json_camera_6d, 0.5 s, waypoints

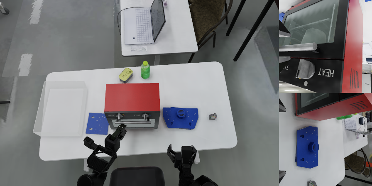R 207 263 1135, 5 -52 85, 100 4 -4, 96. L -82 183 1142, 47 -59 66, 3 -73 -68, 36. Camera 1329, -2 -45 -89
{"right": {"position": [0.207, 0.263, 1.135], "rotation": [0.010, -0.854, -0.520, 0.999, 0.035, -0.038], "gripper": 0.096}, "left": {"position": [-0.082, 0.183, 1.142], "rotation": [-0.882, -0.340, 0.327, 0.031, -0.733, -0.679], "gripper": 0.036}}

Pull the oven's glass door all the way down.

{"right": {"position": [0.207, 0.263, 1.135], "rotation": [0.011, -0.854, -0.520, 0.999, 0.036, -0.038], "gripper": 0.096}, "left": {"position": [-0.059, 0.160, 1.163], "rotation": [-0.861, -0.320, 0.396, -0.026, -0.749, -0.662], "gripper": 0.035}}
